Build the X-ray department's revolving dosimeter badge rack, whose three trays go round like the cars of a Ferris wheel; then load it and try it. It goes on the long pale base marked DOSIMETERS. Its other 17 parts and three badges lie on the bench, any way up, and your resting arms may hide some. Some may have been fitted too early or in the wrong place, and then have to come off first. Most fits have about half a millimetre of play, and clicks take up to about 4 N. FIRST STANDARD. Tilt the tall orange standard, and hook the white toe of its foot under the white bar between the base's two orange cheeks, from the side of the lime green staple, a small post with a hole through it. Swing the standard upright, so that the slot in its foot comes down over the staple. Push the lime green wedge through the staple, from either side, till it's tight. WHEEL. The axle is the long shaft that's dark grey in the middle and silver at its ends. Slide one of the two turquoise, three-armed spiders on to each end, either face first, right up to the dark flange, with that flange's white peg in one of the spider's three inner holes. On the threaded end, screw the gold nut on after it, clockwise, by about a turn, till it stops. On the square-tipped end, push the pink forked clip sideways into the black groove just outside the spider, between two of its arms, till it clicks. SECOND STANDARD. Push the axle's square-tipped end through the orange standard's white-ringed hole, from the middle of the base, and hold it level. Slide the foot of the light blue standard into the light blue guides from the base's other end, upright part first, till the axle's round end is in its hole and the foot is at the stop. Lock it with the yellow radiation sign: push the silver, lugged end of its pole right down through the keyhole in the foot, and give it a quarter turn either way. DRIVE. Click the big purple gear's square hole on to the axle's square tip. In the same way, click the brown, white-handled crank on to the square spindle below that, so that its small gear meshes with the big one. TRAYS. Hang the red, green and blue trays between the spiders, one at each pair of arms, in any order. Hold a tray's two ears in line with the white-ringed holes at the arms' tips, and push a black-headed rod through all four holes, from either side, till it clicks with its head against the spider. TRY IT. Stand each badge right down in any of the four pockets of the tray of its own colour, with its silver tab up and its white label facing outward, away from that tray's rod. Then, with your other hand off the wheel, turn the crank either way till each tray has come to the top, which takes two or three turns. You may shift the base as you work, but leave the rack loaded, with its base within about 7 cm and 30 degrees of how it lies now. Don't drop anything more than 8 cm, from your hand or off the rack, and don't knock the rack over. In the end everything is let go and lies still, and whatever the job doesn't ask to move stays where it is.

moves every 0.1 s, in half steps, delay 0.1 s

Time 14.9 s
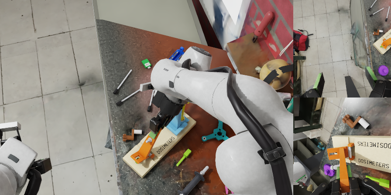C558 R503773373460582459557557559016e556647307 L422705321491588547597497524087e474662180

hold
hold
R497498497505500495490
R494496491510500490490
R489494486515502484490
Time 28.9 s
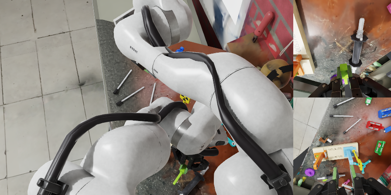C558 R500718406500600499570500571030e553643298 L528778343484597479581500442015e471649281

L457480472500468498490
R503508495498508500500 L438478479500464498490
R506516489497516503500 L443482490502464500490
R510530479493526504500 L451494500500462500490
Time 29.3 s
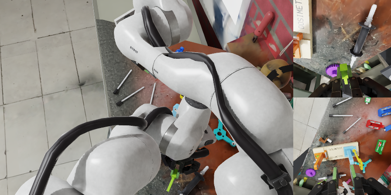C558 R501719405500600498574501567030e553642298 L519775340491597476593500464015e467644274

R513534475491534506500 L447496503500462500490
R514538472489536505500 L447490501500462500490
R514538472489536506500 L449490499500462500490
R512538471489538505500 L449492499500462500490
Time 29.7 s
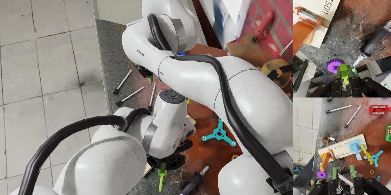C558 R504727399496599491589508546030e555641296 L508774341498596473600500492015e465642270

R512538473491538506500 L449492501500462500490
R512536471491536506500 L449490501500462498490
R512536471489536506500 L449492501502462498490
R514536472489536505472 L447492501502462500490
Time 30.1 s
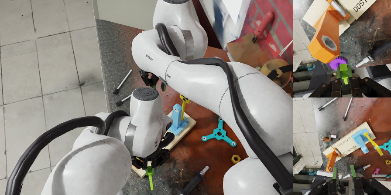C558 R507734394490599486597513522030e557641294 L498773341505596473599500517015e462640266

R513538475489536505472 L449492501500462500490
R512538473491538506475 L451490500500462500490
R512536473491538506485 L447492501500462500490
R512536473491536506495 L449494503500464500490
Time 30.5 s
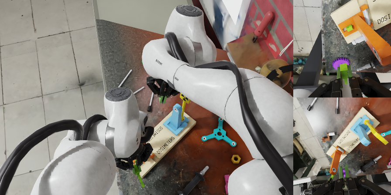C558 R510742388482597482598517490001e559639292 L486772342512596476588500547015e460639262

R512536473489536506500 L451496509500464500490
R509532477491532504500 L464512534500472500490
R508524480493526504500 L478524552502484500490
R504520483495524503499 L490534566500488500490
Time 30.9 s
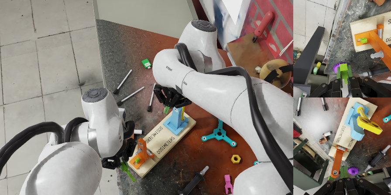C558 R513749383475595481593518467001e560639290 L478774348517596480577500564015e458639264

R504514491497514503499 L490520541500492500490
R506516490497514503499 L490516539500494500490
R503516487495520503499 L494520548500494500490
R508526482493524504499 L492536567500494500490
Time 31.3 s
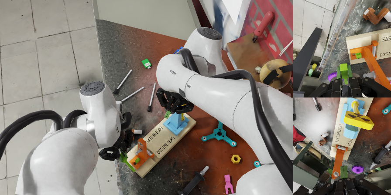C558 R514753380471594481587518454001e561638289 L477779357518596481573500568015e455644274

R504514489497516503499 L494528546
R502514491497516503499 L495520542500496500490
R505518487495524503499 L494520548500492500490
R510526481493526506499 L493536561500492500490
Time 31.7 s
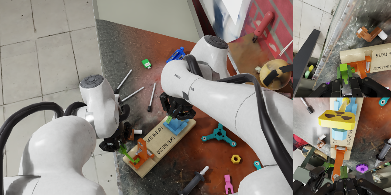C558 R516757378467593482579517441001e562638287 L475785368519596482571499571015e453649284

R512530479493528506499 L499544533
R511532477491534506499 L507538505
R512538473489538505499 L505518495
R512536473489538505499 L500506500
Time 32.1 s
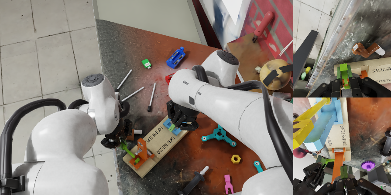C558 R519764373460590484562514423001e563637286 L476793371520596482570500572015e452654291

R509534477491536506499 L497494503
R508536480491536506499 L498494500
R501540487491538506499 L500496498
R495544495491538504499 L500496498
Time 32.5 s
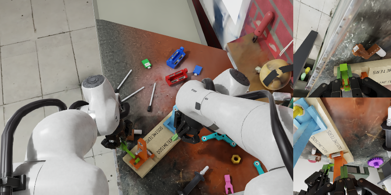C558 R521772368453588489539509408001e563638286 L476793372520596482569499572015e452655291

R488548501491536504499
R484550501491536504499
R483548506491536506499
R482550504491536506499
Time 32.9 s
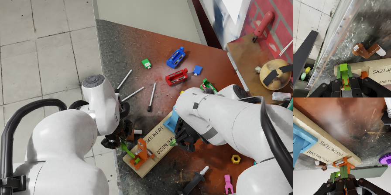C558 R519781368449586496513503401001e561639291 L476793371520596482569500572015e453654291

R489530505495520503499
R485524505498508500499
R481520506
R480530502500504500499
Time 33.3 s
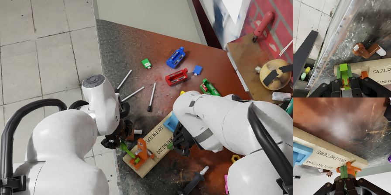C558 R517787368448585498503500400001e558641296 L476793371519596482569500572015e453654291

R485526505
R489510506
R491508506
R491512504
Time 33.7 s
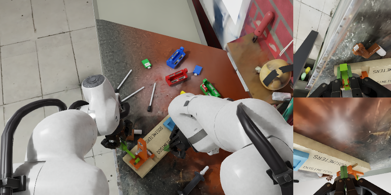C558 R515791368448585499502500400001e556643300 L476793371519596482569500572015e453654291

R489516505
R489514505
R489512505
R491510504
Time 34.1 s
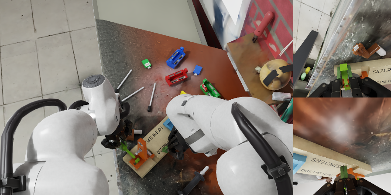C558 R513793368448585499502500400001e555644301 L476793371519596482569500572015e453654291

R495506503
R497502505
R497500505
R497500505
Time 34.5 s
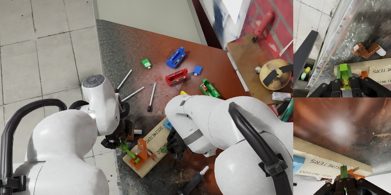C558 R513794368448585499502500400001e554644302 L476793371520596482569500572015e453654291

R497500505
hold
hold
hold
hold
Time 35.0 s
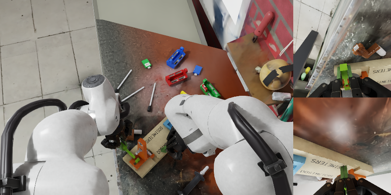C558 R512794368448585499502500400001e554644303 L476793371520596482569500572015e453654291

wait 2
R500502500
R500504500
R500506498
R500506500498502500499
R500506500
R500506500
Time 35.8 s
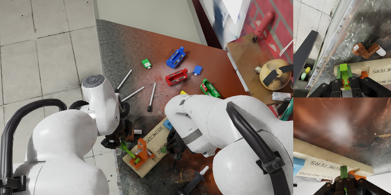C558 R512795368447585499501499400001e554645303 L476793371520596482569500572015e453654291

hold
R502504500
R502504500
R502504500
R502504500
R502504500
R502504500
R502504500
R502506500
R502506500
R502506500
R502506500
R502506500
R502506500
R502506500
R502506500
R502506500
R502506500
R502506500 L504500499
R502506500 L507502496500500502490
R502506500 L509502494
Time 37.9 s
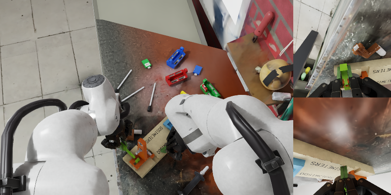C558 R512795368447585499501500400001e554645304 L476793371519596482570500572015e453654291

R502506500 L508500492
R502506500 L507500492
R502506500 L507500492
R502506500 L508502492
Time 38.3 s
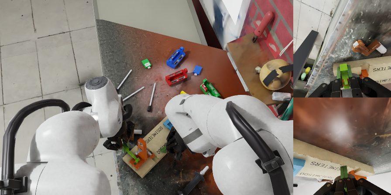C558 R512795368447585499501500400001e554645304 L478793370519597482570500572015e454654290

R502506500 L510500492
R502506500 L508500492
R502506500 L510500492
R502506500 L508500492
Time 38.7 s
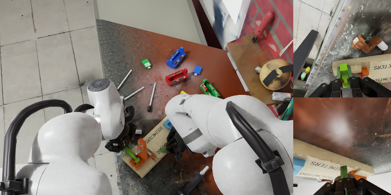C558 R512795368447585499501500400001e554645304 L480793368519597482570500572015e454653289

R502506500 L510500492
R502506500 L508500492
R502506500 L508500492
R502506500 L509500494
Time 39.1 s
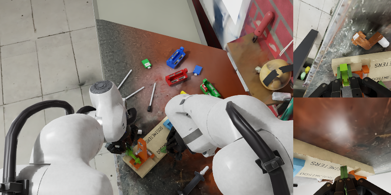C558 R512795368447585499501500400001e554645304 L481793366519597482570500572015e455652289

R502506500 L510500492
R502506500 L510500492
R502506500 L510500492
R502506500 L510500492
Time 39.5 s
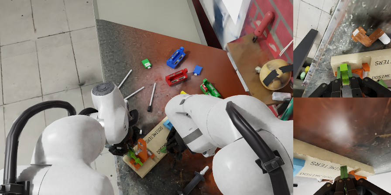C558 R512795368447585499501500400001e554645304 L483793365519597482570500572015e455652288

R502506500 L512500489
R502506500 L510500492
R502506500 L510500492
R502506500 L510500492
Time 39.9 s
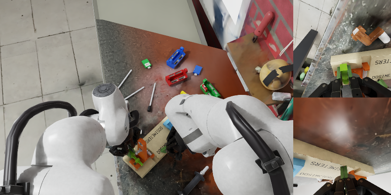C558 R512795368447585499501500400001e554645303 L483793365518597483569500572015e456652288

R502506500 L510500492
R502506500 L510500492
R502506500 L510500492
R502506500 L510500492
R502506500 L510500492
R504496499 L505500497
R506484499 L502500500500500500490
R518462498 L502500500500500500514
R530446496 L502498500500500500510
R549456489498508498499 L502498500500500500510
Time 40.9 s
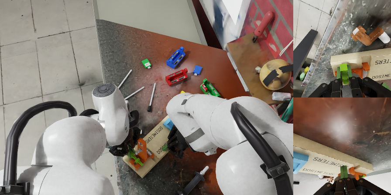C558 R515789369447585500501500400001e556643299 L483793365518597483569500572022e456652287

R563474486495516495499
R570494481492522490540 L497482503
R570500481491526488540 L493462508
R551504481494520489540 L493460506
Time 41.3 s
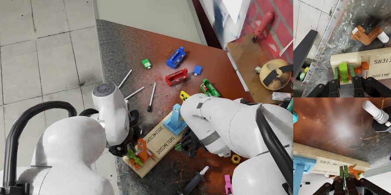C558 R528787366452588503485495401013e561639292 L482790366518597483569499572025e456651286

R553504482494520491540 L496460511498498500500
R562502484494526489540 L499458516498494500500
R556502484496520491531 L498458517
R553502482494520491522 L506458525495486503500
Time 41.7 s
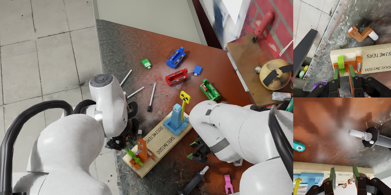C558 R540788363459591507469493405051e564638289 L482781368518597483568500574025e456649284

R558504483492526490512 L515466540493476506500
R558504483494520489500 L515470542495482505500
R551500483494520491500 L513468540495480505500
R556502484494526489500 L514466544495474505500
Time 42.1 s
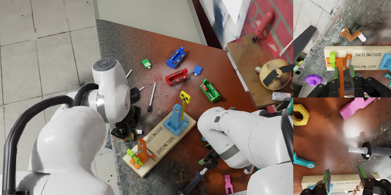C558 R550789361465593508453491412063e566637286 L484774375518597483555504583025e457650285

R556504484494520489500 L518464545495478503500
R555500482494520491500 L533474532493478504513
R562502484492526490500 L542482522493472506513
R555504482494522489500 L541484518495478505511
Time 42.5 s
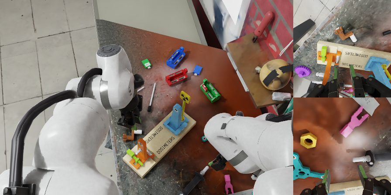C558 R562790357474596509438490422063e568637284 L491768382519597483538509592036e459651287

R550502485494520491500 L550488512495478505500
R554502486494524491500 L555496507493474506500
R558504483494520491500 L558498504495478505500
R557502481494522489500 L560498501495476505500
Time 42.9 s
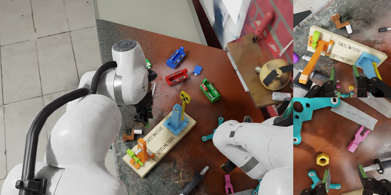C558 R574791354481598508426491433063e570636282 L503766383518597482523513596038e463653289

R560502483493526487500 L555498500493470506500
R555502482494520489500 L551500499495478505500
R554502484494520491500 L544508484495478505500
R558502483494526489500 L532518468495472505500
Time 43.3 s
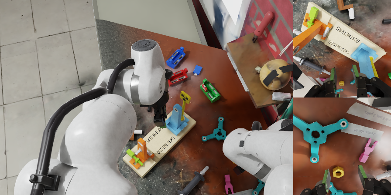C558 R584792351488599506415493447063e572636282 L513766382518597482504518598038e467653289

R554504484494520491500 L528518469497478505500
R550504485494518491500 L526520462497478505500
R548504487494522491500 L518524453495474505500
R550504487494520489500 L516528451497478505500
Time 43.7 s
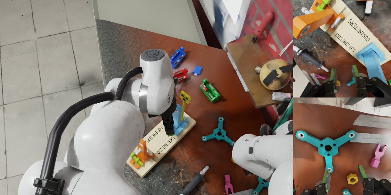C558 R595793348495600503407497462063e574637282 L519771373519596481486521597038e469652286

R539502490496514493500 L520528451497476505500
R525502494497510495500 L520528451495472505500
R521502495497508497500 L518528453495478505500
R514500497 L522526452497478505500
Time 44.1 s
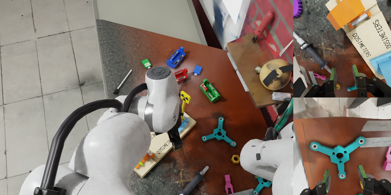C558 R602793347499600501404500471063e576637283 L523777363518597482469523592038e471649282

L522526450495472505500
L518526453497476505500
L520528453497478505500
L520526451495474505500
